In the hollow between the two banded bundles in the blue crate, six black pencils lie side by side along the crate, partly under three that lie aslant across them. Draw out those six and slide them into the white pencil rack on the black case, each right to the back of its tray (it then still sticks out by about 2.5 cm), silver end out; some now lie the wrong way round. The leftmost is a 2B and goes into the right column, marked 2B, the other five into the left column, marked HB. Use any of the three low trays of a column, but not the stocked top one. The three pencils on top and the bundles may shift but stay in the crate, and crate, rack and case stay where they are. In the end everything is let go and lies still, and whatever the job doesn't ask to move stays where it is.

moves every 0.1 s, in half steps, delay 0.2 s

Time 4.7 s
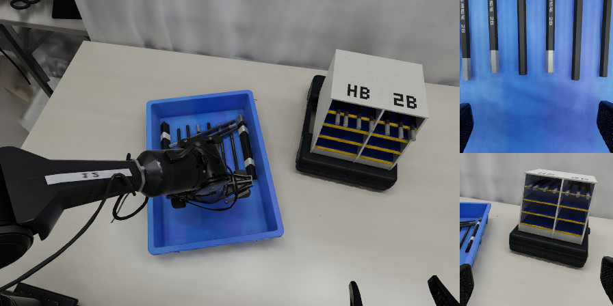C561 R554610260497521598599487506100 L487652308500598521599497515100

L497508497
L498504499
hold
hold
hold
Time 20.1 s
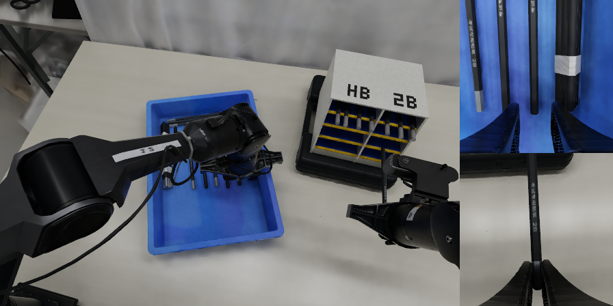C561 R564625286510595531597498475007 L502653321501599514599497514025

R501486514507500502494
R501486514506500501494
R499486515506500501494
R501488512
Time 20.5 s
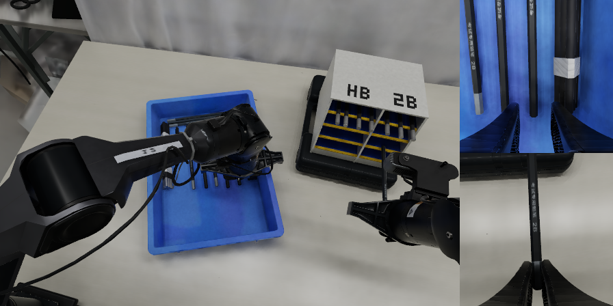C561 R565625287509595531597499475007 L502653321501599515599497513025

R500492508
R499496504
hold
hold
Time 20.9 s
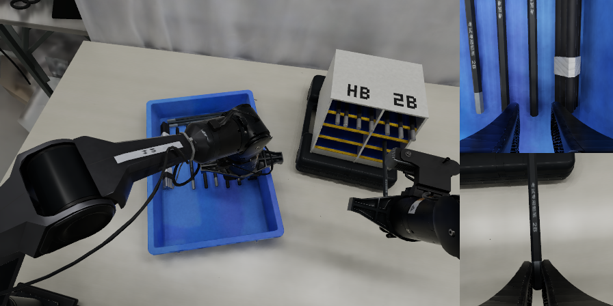C561 R565624288509594533597499475007 L502653321500599514599498513025

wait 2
R503500514
R506502525
R515508552
R521512571
R524514583
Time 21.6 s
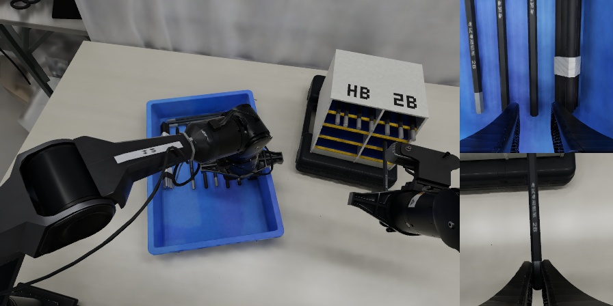C561 R565623291509594534597499475007 L502653321500599514599498513025

R525514587
R519512569
R515510552
R508508525
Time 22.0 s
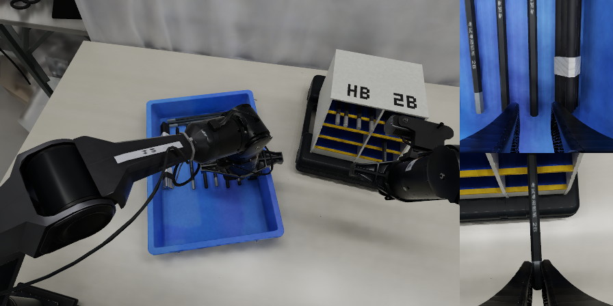C561 R569626305509594534597500475007 L502653321500599514599498513025

R504506509
R501504498
R501502498
R501502498
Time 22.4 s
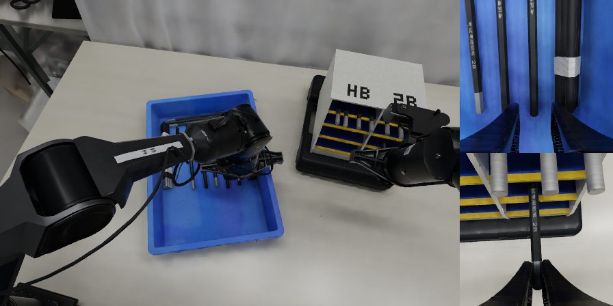C561 R570627310509594534597500475007 L502653321500599514599498513025

R501502496
R501504496
R501502496
R499502496
R499502496
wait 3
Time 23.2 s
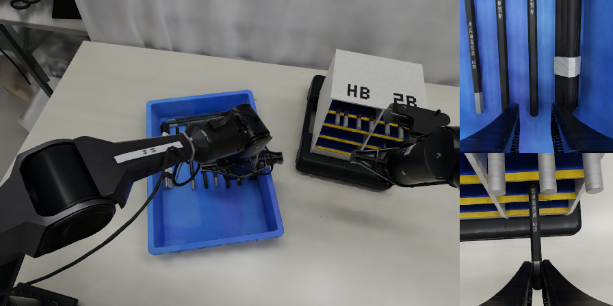C561 R571627310509594534597499475007 L502653321500599514599498513025

R502502510 L500510500500500500495
R507504521 L500520500500500500495
R514506542 L500534498
R520508557 L497546497
R518508555 L498548499
R515506546 L498546499
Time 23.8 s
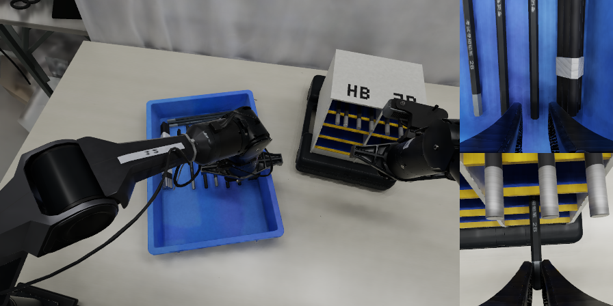C561 R572628314509594533597499475007 L502655321500599514599498514021

R509504529 L498534499
R507500519 L498526499
R502500510 L498524499500500500479
R502500508 L498524499500500498479
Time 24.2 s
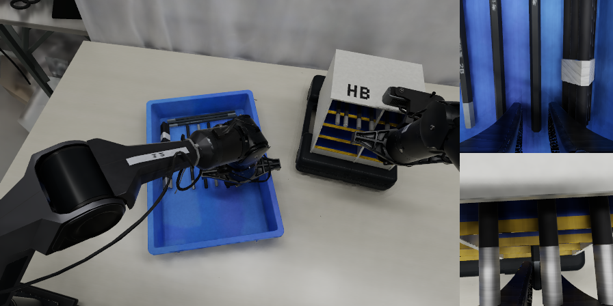C561 R574629321509594533597500475007 L502660321499599514599499514021

R502500508 L504524499499500496492
R501500506 L506524499499500496493
R501500506 L506522499499500496493
R501500506 L506522499499500496493
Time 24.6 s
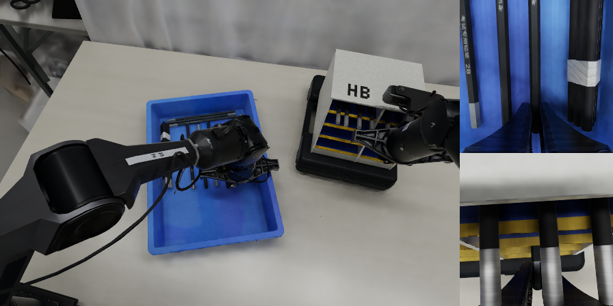C561 R574629321509594532597500475007 L501660321498599514599500514007

R501500506502498500514 L507512496
R501500506502498500510 L506502492
R498500492502498500506 L509484477
R495494479 L511464460501500496493
R486492452 L511430452502500491493
